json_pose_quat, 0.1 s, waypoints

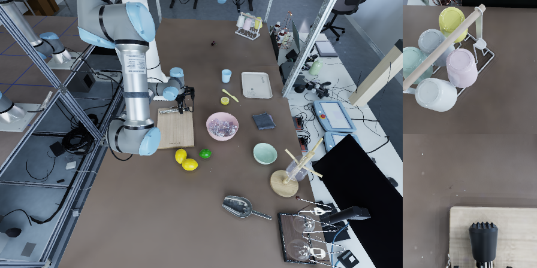R 222 -247 34, 0 0 -100, 15 -99 0, 55. L 637 824 256, 25 9 -97, 7 -100 -7, 88. Camera 421 -1127 1002, -4 57 -82, 100 7 0
{"right": {"position": [0.222, -0.247, 0.034], "rotation": [0.001, 0.997, 0.075, 0.000], "gripper": 0.055}, "left": {"position": [0.637, 0.824, 0.256], "rotation": [0.041, -0.991, -0.028, -0.126], "gripper": 0.088}}

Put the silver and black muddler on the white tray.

{"right": {"position": [0.223, -0.248, 0.034], "rotation": [0.001, 0.997, 0.078, 0.000], "gripper": 0.016}}
